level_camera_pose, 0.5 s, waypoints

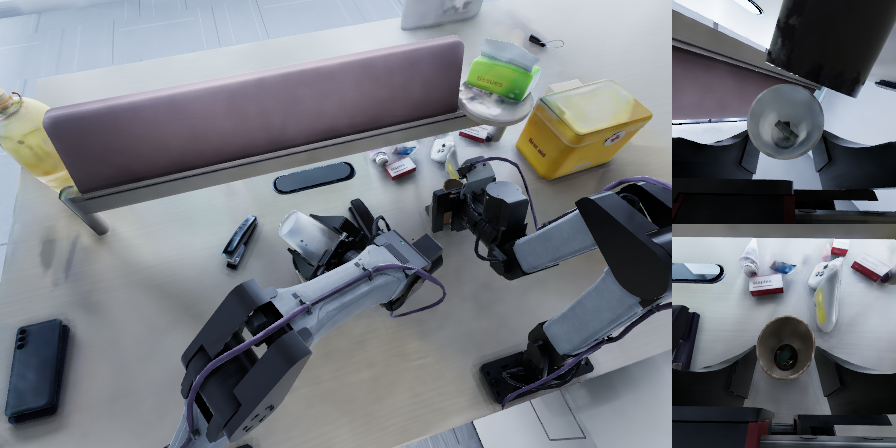R 251 704 488, -30 37 88, 95 0 32, 86. L -51 573 327, -63 42 65, -55 35 -76, 66. Camera 747, 0 85 52, 100 0 0
R563676372470537588595500532086 L487643332437542565445535424066

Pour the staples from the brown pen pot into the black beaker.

R563676372470537588595500532087 L478644333457569559462545419060
